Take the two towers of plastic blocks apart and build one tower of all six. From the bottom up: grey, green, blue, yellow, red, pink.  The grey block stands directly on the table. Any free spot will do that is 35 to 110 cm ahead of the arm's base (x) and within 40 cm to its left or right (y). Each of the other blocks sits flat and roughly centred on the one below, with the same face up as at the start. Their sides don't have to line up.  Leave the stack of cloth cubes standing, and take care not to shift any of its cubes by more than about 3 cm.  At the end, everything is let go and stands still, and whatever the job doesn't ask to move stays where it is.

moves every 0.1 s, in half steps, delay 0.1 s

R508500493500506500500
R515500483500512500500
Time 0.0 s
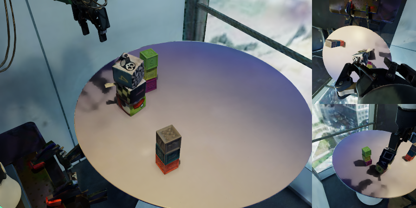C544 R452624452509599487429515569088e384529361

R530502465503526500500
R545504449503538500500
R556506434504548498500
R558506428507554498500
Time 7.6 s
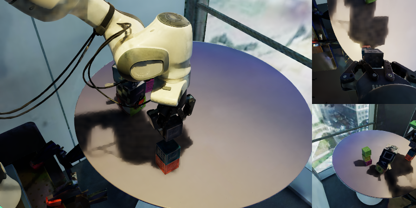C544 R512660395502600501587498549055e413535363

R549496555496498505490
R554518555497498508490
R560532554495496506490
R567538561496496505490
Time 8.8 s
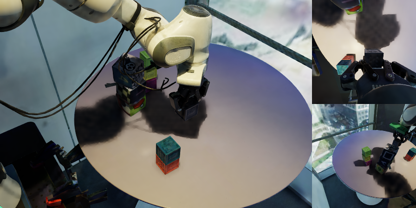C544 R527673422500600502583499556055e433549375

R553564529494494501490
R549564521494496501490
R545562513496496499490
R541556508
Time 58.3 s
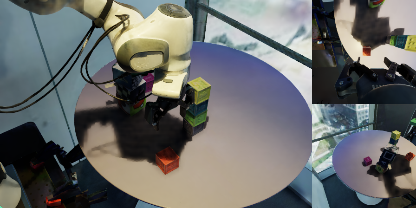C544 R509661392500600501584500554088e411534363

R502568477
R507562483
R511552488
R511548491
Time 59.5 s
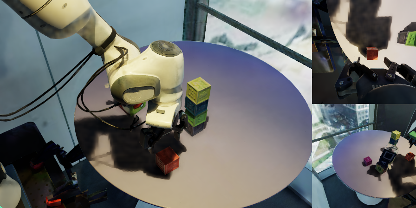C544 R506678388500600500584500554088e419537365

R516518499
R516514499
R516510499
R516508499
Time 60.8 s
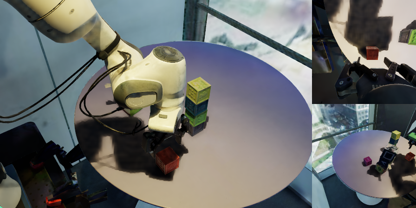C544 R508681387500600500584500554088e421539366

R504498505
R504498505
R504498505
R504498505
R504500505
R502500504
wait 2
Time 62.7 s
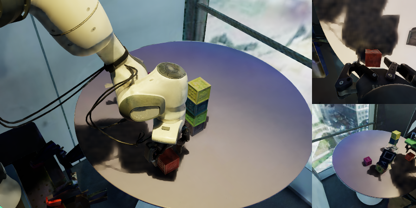C544 R509695389499600499583501555088e431545370

R509512501501498498460
R507502500501498498460
R504498501500500497460
R502498501500500497460
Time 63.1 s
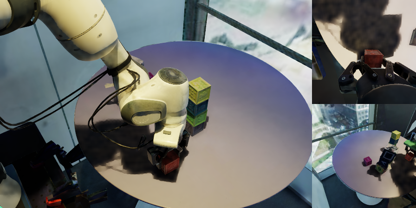C544 R509697389499600500583501556058e433547370

R502498501500500497460
R502498501500500497460
R502498501500500497460
R502498501500500497460
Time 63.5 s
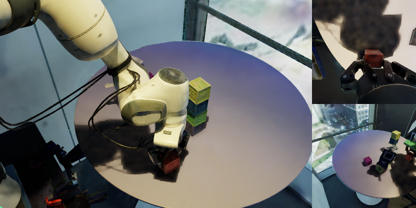C544 R510697389499600500583501556055e433547370

hold
hold
hold
R496500499
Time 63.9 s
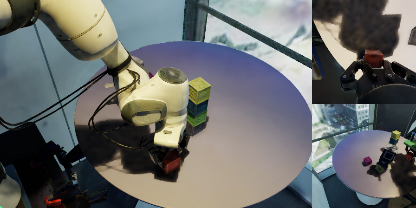C544 R510697389500600500583500556055e433547370

R496482499
R497464498
R500424503
R502386504
R503352512
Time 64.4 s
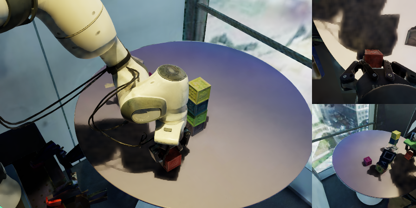C544 R511692390502600501583498556055e429544369

R504330518
R508324526
R512326528496500505490
R516334532
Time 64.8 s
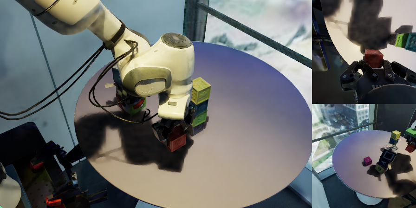C544 R514669396502600502582498557055e419538366

R521340535495500504490
R528348543495502504490
R535354550495502504490
R544366565495502504490
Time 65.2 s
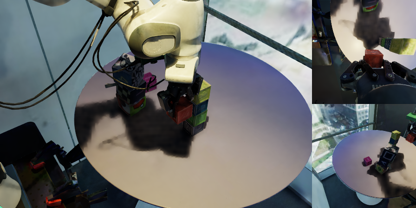C544 R518646403502600503581497559055e413535365

R552376575494500505490
R557414579494502505490
R561452579492502504490
R562484575492504504490
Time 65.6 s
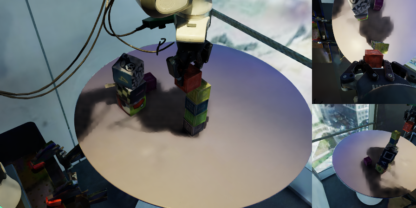C544 R524630416502600503580496560055e415536368

R550500554492504507490
R543516539492504507490
R535522526494504505490
R529524521494504505490
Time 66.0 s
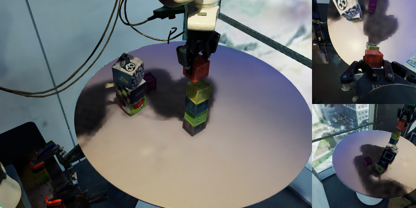C544 R531632424502600502580497560055e422541373

R521520518495504504490
R518516516495504504490
R513506509495506504490
R511506505496506502490
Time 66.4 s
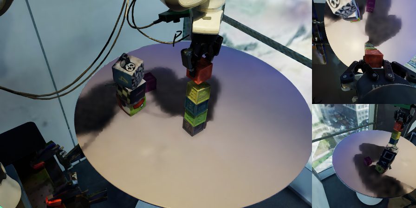C544 R533636427501600502580498561055e426543375

R507506500496506502490
R505510496496504502490
R505512496
R507512498
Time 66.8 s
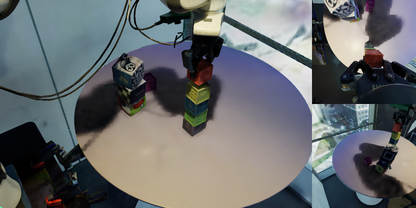C544 R533638428500600501580499560055e427544376

R507508498
R507502498
R507498498
R507496498
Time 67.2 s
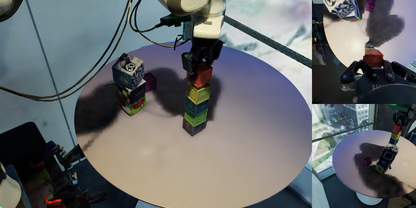C544 R533640427499600501580500560055e428545376

R507496498
R507496498
R507496498
R507496498
R506498499
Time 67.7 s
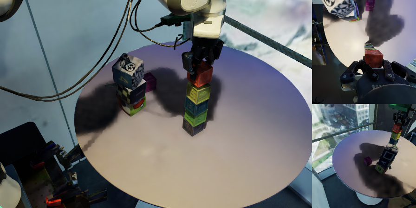C544 R533639427500600500581500559055e428545376

hold
hold
hold
hold
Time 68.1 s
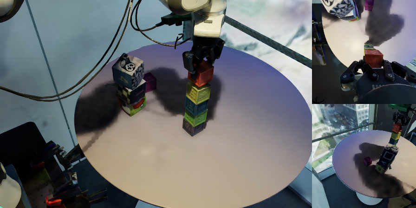C544 R534639428501600500581499559055e428545376

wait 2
R498500496
R495506494
R493512492
R490518493
R490520493
R489520495
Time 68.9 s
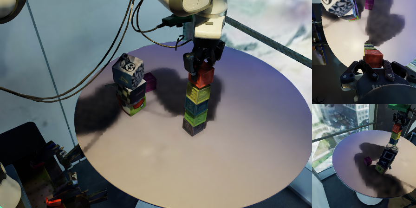C544 R534641427500600500581500559055e429546377

R491516496
R494512495501500498520
R495508496501500498520
R497506498501500498520
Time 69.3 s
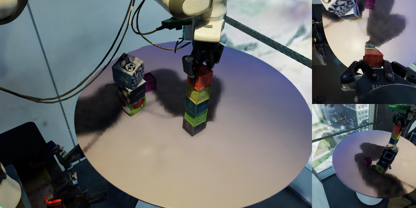C544 R533642427499600499581501559061e429546377

R497504498501500498514
R496504499501500498505
R496504499
R496504499
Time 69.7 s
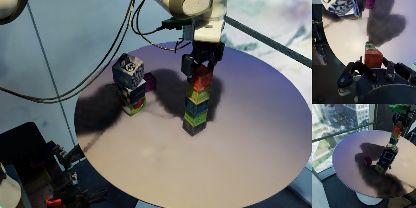C544 R533643427499600499581501559075e429546377

R497504498
R497504498
R497504498
R497504498
R497504498
R497488498501500498513
R496470499501500498513
R494446505501500498511
R490428510
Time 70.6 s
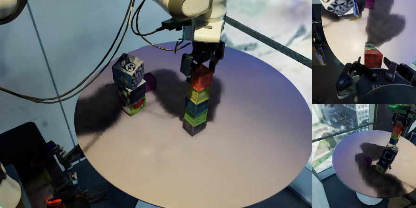C544 R534641427500600500581500559088e428545376

R477432535
R463442557
R461460563
R457478572493500502500
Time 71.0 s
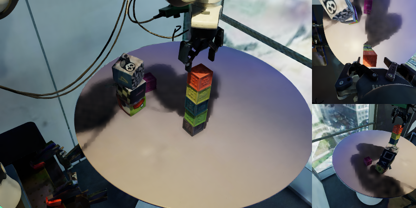C544 R531633434502600502581498559088e426544377

R457488575492500501500
R457494580492502501500
R469496556493502502500
R470504558492502501500
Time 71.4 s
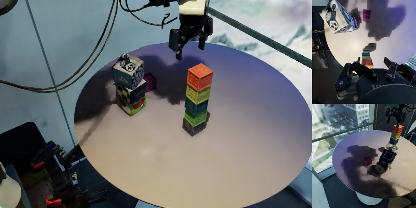C544 R525632445503600500581498558088e424544380

R471510560492502501500
R464514573490504500500
R472512559492502501500
R471516560490502500500
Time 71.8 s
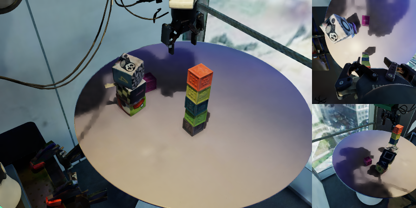C544 R520634455504600497582498558088e423545384

R471520560488504499500
R465524568487504498500
R473518554490504500500
R469526556488504499500
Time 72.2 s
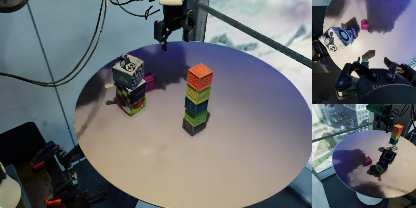C544 R514638464506600494582498557088e423547388

R470530555488504499500
R464538563487504498500
R472528549490504497500
R470536548490504497500
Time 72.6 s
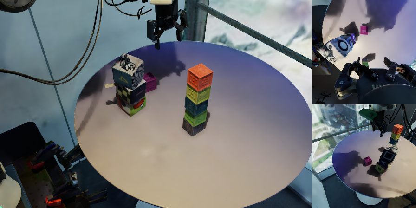C544 R509643472508599490583499555088e423550393

R469542546488504496500
R465550551488504496500
R472538542490504497500
R472546539490504497500
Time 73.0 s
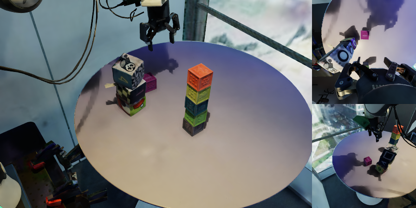C544 R503650479510599486584500554088e423553398

R472554534491504496500
R468564536491504496500
R478550531492502497500
R478558526494502495500
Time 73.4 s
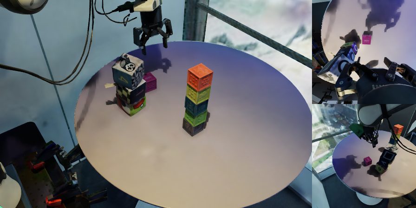C544 R497658483510598482585501552088e422557402

R477564521494502495500
R478570516495502494500
R482558511495500494500
R484554505495500496500
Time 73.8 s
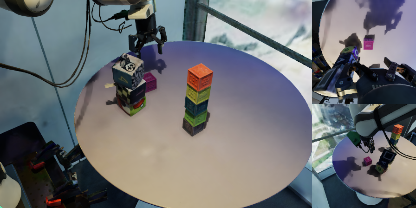C544 R493668485512597480586501552088e422560406

R488544499
R492540497
R496536495
R496530495
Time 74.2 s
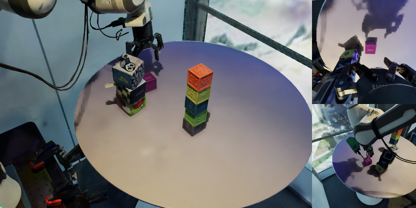C544 R491674486511597479586501552088e422562408

R498522496
R500518497
R501518498498500496500
R504518498
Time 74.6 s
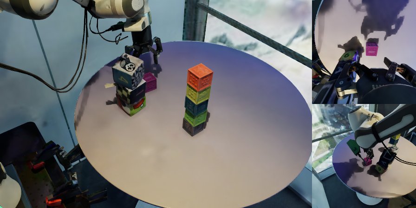C544 R490678485511597479586501551088e422563408

R504520498
R504518498
R506512499
R506508499
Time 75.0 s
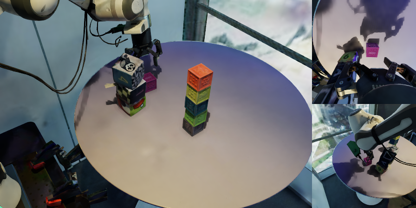C544 R490680485511597479586501551088e423564409

R506502499
R506502499
R504500501
R504500501
R504500501
R506500499
R506500499
